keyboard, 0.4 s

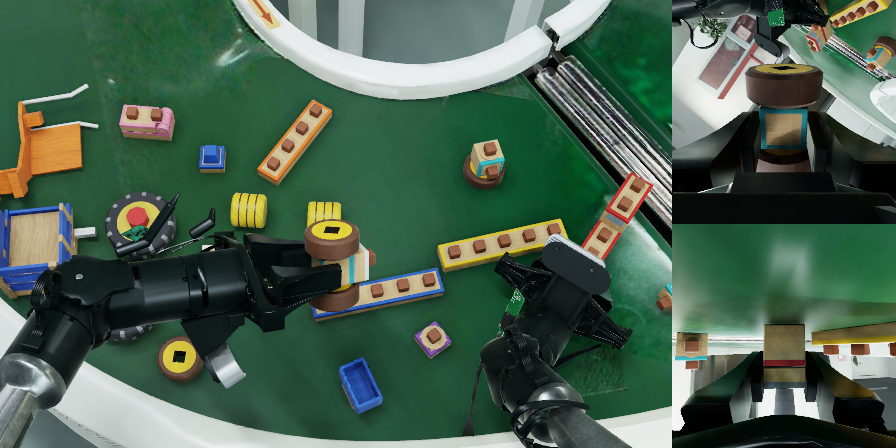R 296 987 416, 51 49 71, -81 -1 58, 31. L -8 788 334, 93 26 27, -37 57 73, 31. Camera 1019, 0 90 43, 100 0 0

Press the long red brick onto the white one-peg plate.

R> a3 r13 s1 i1 x31 L> x31
